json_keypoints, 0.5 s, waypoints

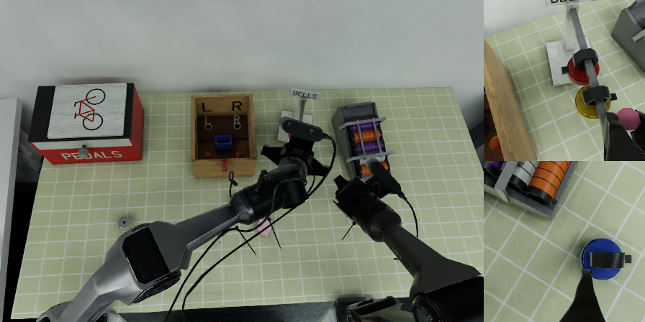R 250 -332 89, 23 -37 -90, -85 -52 0, 52. L 358 -182 168, 64 -29 -71, -41 -91 1, 14. Camera -1 -7 909, 41 -6 -91, -5 -100 4
{"right": {"points": [222.9, -287.2, 196.6, 281.2, -313.3, 88.8, 219.8, -350.9, 88.7]}, "left": {"points": [280.9, -147.4, 253.4, 350.8, -197.9, 168.2, 364.7, -166.6, 168.0]}}

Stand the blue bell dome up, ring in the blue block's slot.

{"right": {"points": [223.0, -287.2, 196.5, 281.4, -313.2, 88.6, 219.6, -351.0, 88.6]}, "left": {"points": [281.5, -148.0, 237.3, 352.1, -194.9, 151.2, 363.4, -169.8, 151.2]}}
